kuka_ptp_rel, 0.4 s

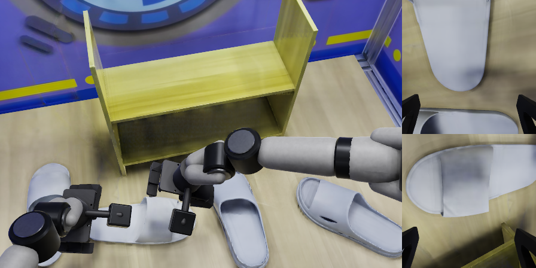R joints -44 21 -73 -86 -47 -12 -49, 409 81 125, 11 35 -93, 27 89 36, 89. L joints 3 65 -18 -120 -35 9 -63, 400 262 92, 15 -12 -98, -95 26 -18, 89. Camera 28 104 941, 54 -12 -84, -22 -98 0

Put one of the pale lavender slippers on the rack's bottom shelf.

R: PTP_REL {A1 1.27, A2 -2.10, A3 0.22, A4 2.95, A5 -1.62, A6 -0.48, A7 0.90}
R: GRIP(89.0)
L: PTP_REL {A1 7.34, A2 2.33, A3 8.72, A4 -6.12, A5 14.33, A6 24.07, A7 5.00}
L: GRIP(89.9)
